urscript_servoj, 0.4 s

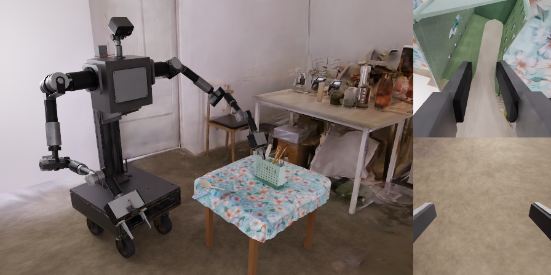R joints 109 -77 -87 -78 17 50 -7, 709 -421 123, 74 0 -67, 0 -100 0, 82. L joints -119 -45 143 -83 -40 43 137, 743 512 148, 53 -13 -84, -7 98 -20, 20. Torso joints 416. Base. Camera 1643 -1095 945, -61 72 -34, 76 65 0
servoj([1.9060, -1.3504, -1.5130, -1.3564, 0.2889, 0.8762, -0.1261]) # right
rq_move(0) # right
servoj([-2.0818, -0.7810, 2.4994, -1.4476, -0.7031, 0.7431, 2.3843]) # left
rq_move(193) # left
set_torso([0.416])
set_base([0.000, 0.000, 0.0000])

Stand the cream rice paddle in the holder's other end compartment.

servoj([-2.0749, -0.7879, 2.5002, -1.4344, -0.6981, 0.7304, 2.3872]) # left
rq_move(210) # left
set_base([0.000, 0.000, -0.0006])
